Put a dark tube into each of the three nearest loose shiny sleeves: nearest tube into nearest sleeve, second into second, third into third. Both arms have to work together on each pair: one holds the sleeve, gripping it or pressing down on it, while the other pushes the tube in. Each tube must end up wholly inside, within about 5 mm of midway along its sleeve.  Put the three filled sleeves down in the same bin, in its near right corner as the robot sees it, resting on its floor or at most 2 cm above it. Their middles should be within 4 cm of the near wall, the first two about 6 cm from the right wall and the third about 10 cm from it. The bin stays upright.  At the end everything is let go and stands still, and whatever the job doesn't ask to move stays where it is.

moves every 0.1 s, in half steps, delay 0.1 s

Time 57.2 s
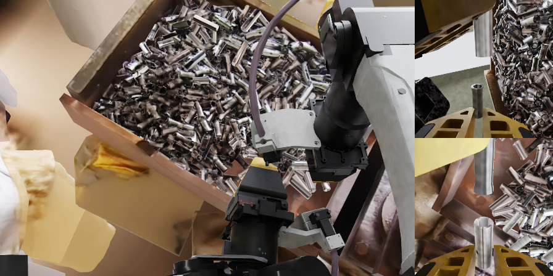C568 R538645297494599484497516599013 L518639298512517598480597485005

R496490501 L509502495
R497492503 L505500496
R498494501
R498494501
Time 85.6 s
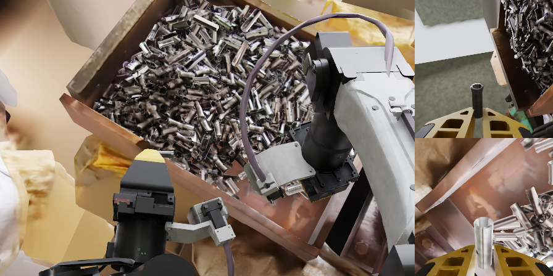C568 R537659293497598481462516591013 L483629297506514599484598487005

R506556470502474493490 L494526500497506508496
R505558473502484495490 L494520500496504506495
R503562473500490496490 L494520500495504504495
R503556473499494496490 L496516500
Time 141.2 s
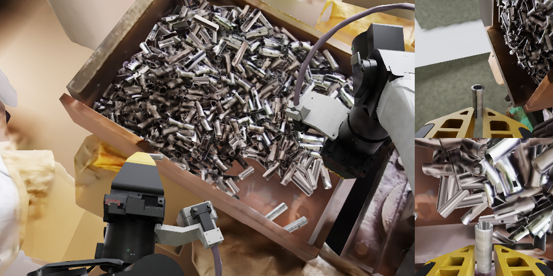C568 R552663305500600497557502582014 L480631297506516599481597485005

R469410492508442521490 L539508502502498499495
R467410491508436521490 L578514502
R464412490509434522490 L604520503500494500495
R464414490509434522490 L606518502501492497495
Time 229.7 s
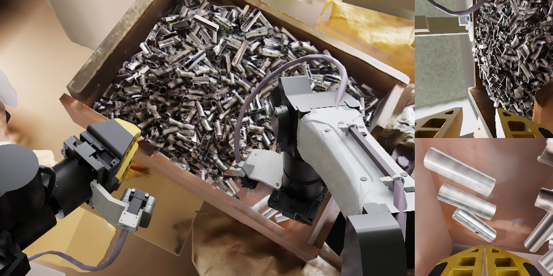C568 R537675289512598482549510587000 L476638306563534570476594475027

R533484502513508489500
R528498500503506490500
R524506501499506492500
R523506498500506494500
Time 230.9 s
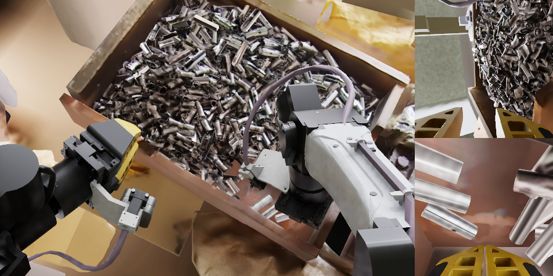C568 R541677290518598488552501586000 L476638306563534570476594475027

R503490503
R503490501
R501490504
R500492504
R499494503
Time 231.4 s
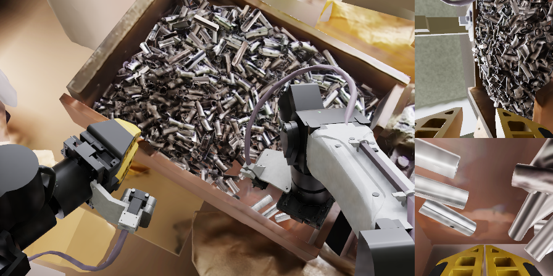C568 R542676290518598488552500585000 L476638306563534570476594475027

R499496503
R499496503
hold
hold
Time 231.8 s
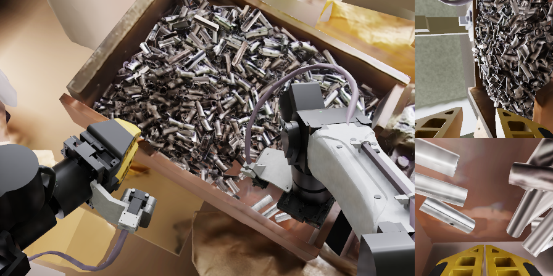C568 R542676290518598489552500585000 L476638306563534570476594475027

hold
R498506501
R498512501498500501500
R499516498
R499520498496500500500
R499526496
R494526496494500502500
R488526496494500507500
R481526496494500511500
R477526496494502513500
R473526497495502515500
R473524497496502517500
R478524498494502513500
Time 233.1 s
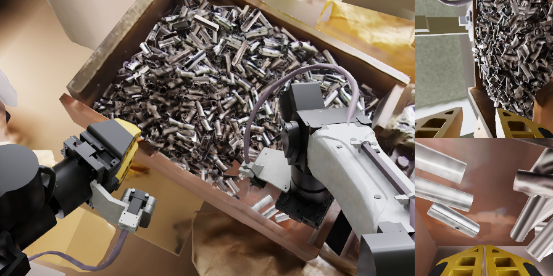C568 R540676290515598489553502585000 L476638306563534570476594475027

R482522498495500510500
R486522497497500508500
R489522498496500506500
R490522495495500504500
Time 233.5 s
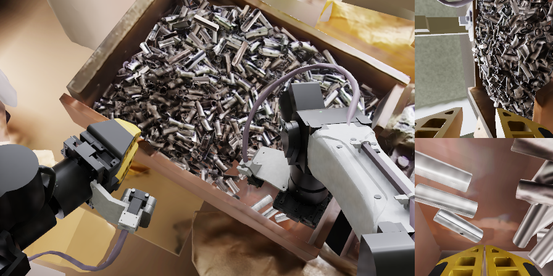C568 R539676290512599489553503585000 L476638306563534570476594475027

R492522495493500505500
R492520495495500504500
R494514496
R494512496
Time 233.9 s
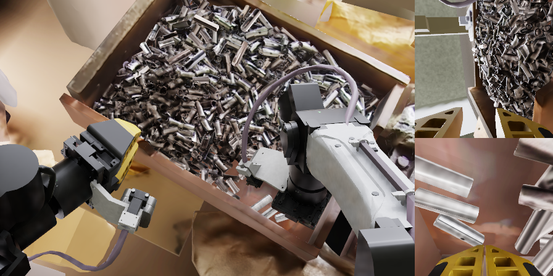C568 R539677290511599488553504585000 L476638306563534570476594475027

R500500500500500500500
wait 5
R504498499499500496500
R510496498500500494500
R518496497500498489500
R523496498499498485500
R524496495499498485500
R525500497498498484500
R523506498499498485500
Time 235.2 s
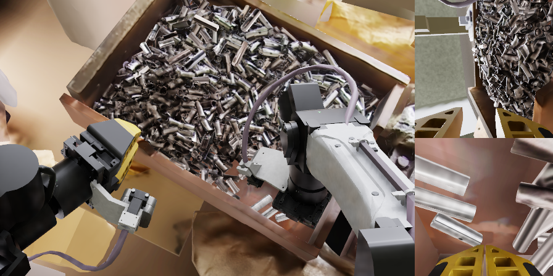C568 R539677290512599489553503585000 L476638306563534570476594475027

R519510499498498488500
R518514497495498487500
R518514497495498487500
R519512499498498488500
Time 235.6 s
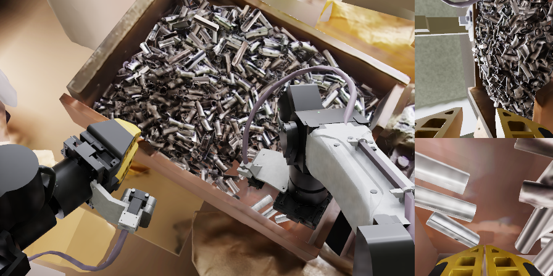C568 R540678289513598487553504585000 L476638306563534570476594475027

R519508504499498487500
R519508504499498487500
R519508504500498489500
R519508504500498489500
R519508504499498487500
R519508504499498487500
R519508504500498489500
R521506494497498486500
R523504487492498486500
R523504487492498486500
R520504484491498488500
R516504485492498490500
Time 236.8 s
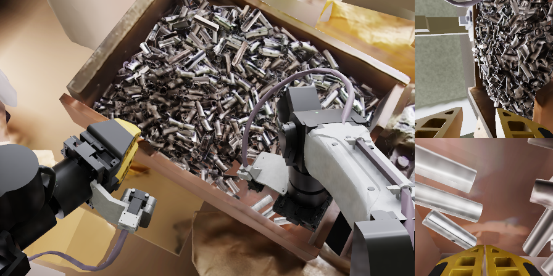C568 R540679288514598485553506585000 L476638306563534570476594475027

R514502486493498492500
R510502486492500495500
R506502483490500497500
R505500485492500497500
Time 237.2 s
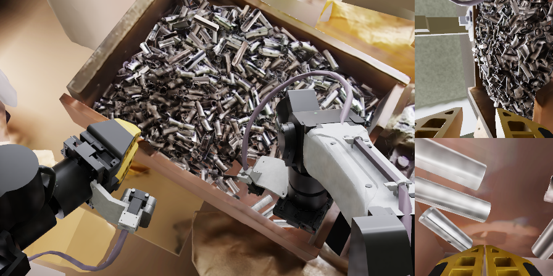C568 R540680286514597481553509585000 L476638306563534570476594475027

R506494493
R507494495
R507494495
R507494495
R507494495
R506494498
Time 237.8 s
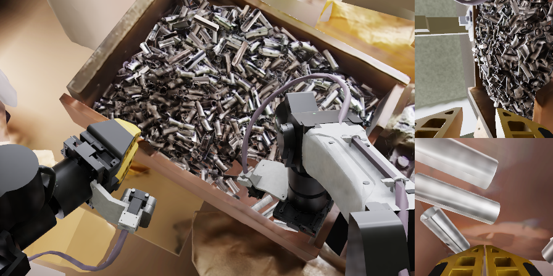C568 R540680285514597479553511584000 L476638306563534570476594475027

R504494500
R504494500
R503496503
R503496503
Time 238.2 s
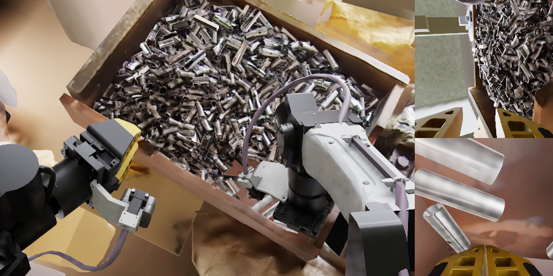C568 R540680285515596478553511584000 L476638306563534570476594475027

R501496504
R501496502
R501496502
R499496503
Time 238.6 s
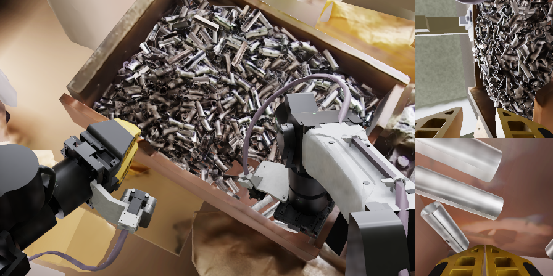C568 R541680285516596478553511584000 L476638306563534570476594475027

R499496503
R499496503
R499496503
R499496503
R499496503
R499498503
R499498503
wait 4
R498486518507500502500
R498474533511500502500
R496462523503500503500
R493456503493502503500
R491470488484502504500
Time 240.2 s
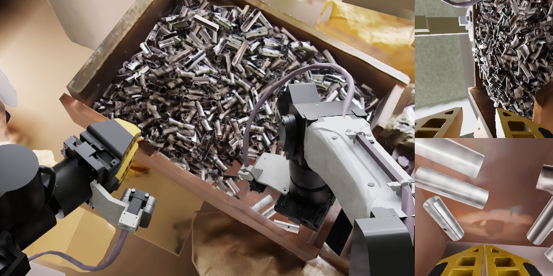C568 R541676286516596479553510584000 L476638306563534570476594475027

R489482489484502504500
R487496494491502504500
R490512495491502504500
R493524492488502502500
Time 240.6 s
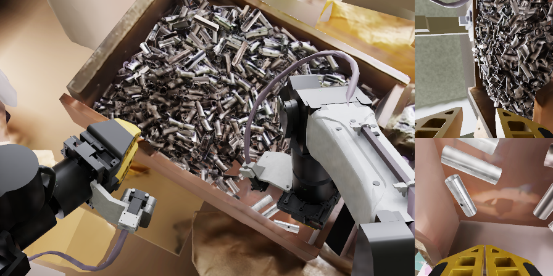C568 R541671285516595473554515583000 L476638306563534570476594475027

R494528490486502503500
R493532488486502503500
R493532488485500501500
R493534488485500501500
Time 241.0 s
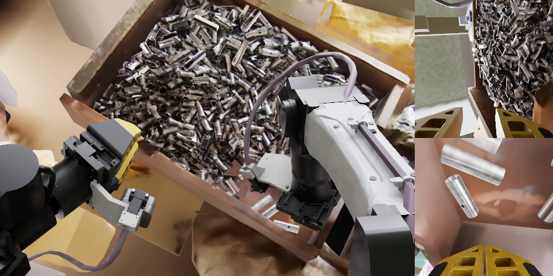C568 R541672284516594470554516582000 L476638306563534570476594475027

R494532490486500503500
R495526491490500502500
R493520494493500503500
R493520494493500503500
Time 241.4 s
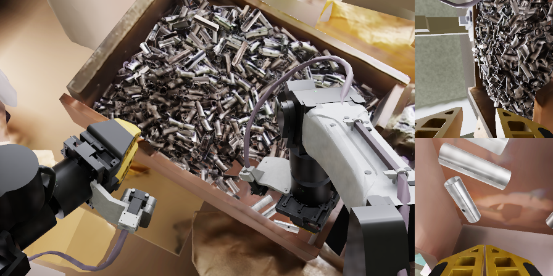C568 R541673283516593468554519582000 L476638306563534570476594475027

R493520494493500503500
R493520494493500503500
R494516496493500503500
R495510498
R496504500
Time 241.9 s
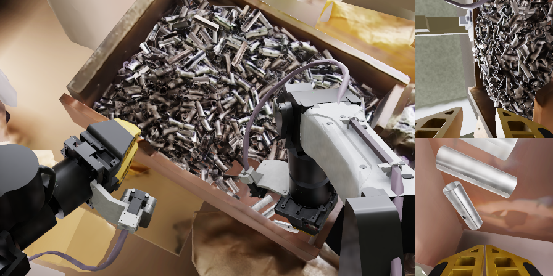C568 R541676283516592465554521581000 L476638306563534570476594475027

hold
hold
hold
hold
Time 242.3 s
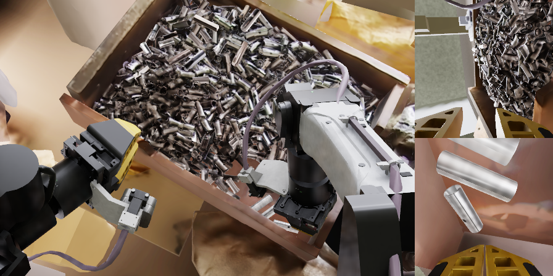C568 R540676283515592465555522581000 L476638306563534570476594475027

R498504494497500499500
R498506490494500500500
R498506488494500500500
R497510493
R499510496496500501500
R499514496
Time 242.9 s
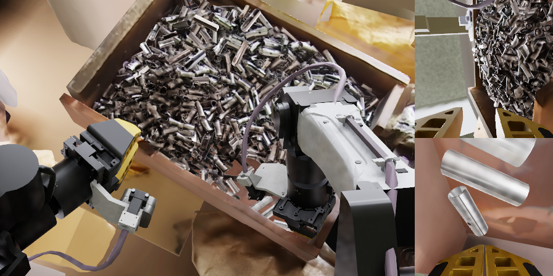C568 R540677281515591462554525580000 L476638306563534570476594475027

R499514496
R500508500
R500506500
R500506500
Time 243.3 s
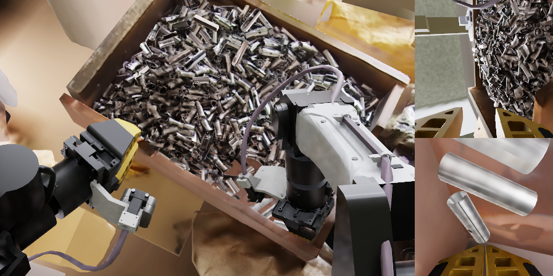C568 R540678281515591460555526580000 L476638306563534570476594475027

R500506500
R500506500
R500506500
R501504497
R500502496
R500502496
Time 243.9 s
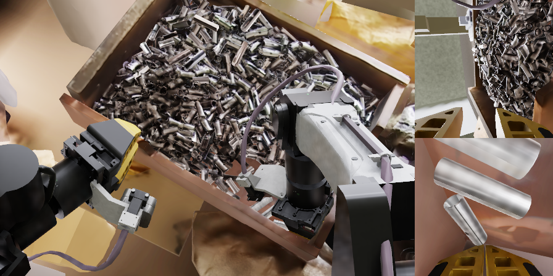C568 R540679281514591461555525580000 L476638306563534570476594475027

R500502496
R500502496
R500502496
R500502496
R500502496
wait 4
R497502503501502502500
R494502507503502503500
R491502510504502505500
R490502512507502506500
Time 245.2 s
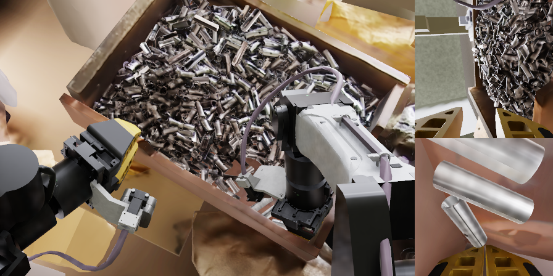C568 R539679281514591461555526580000 L476638306563534570476594475027

R490500512507502506500
R489500515507502506500
R491498510504502505500
R495496508
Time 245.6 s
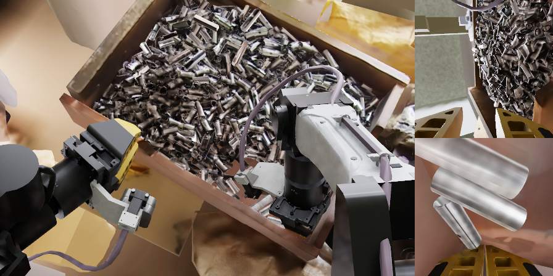C568 R538680283511592463555525580000 L476638306563534570476594475027

R495496508
R497496508
R497496508
R497496508
R497496508
R498496507
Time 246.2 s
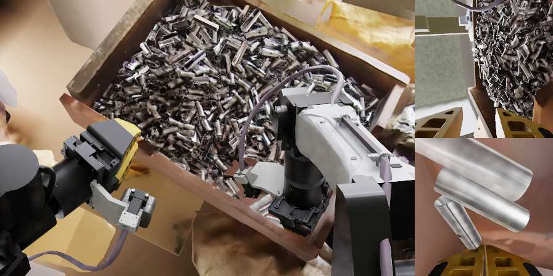C568 R538680283510592463555526580000 L476638306563534570476594475027

R498496507
R498496507
R500496506
R500496506
R500496506
R500496506
R500496506
R500496504
hold
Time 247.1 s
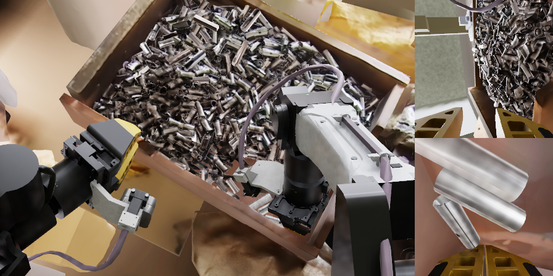C568 R538680283510593464555525580000 L476638306563534570476594475027

hold
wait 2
R501488513506500500500
R502476523511500500500
R505452518517500504500
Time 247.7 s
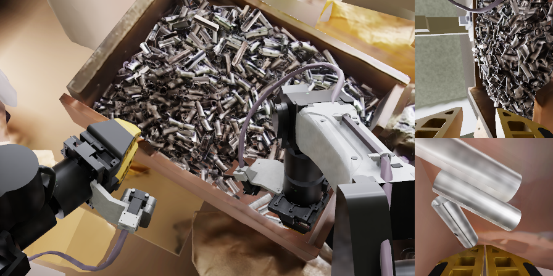C568 R537679284510593465555524580000 L476638306563534570476594475027

R507432508519500510500
R507408506525500514500
R507402502525500516500
R508402499526500518500
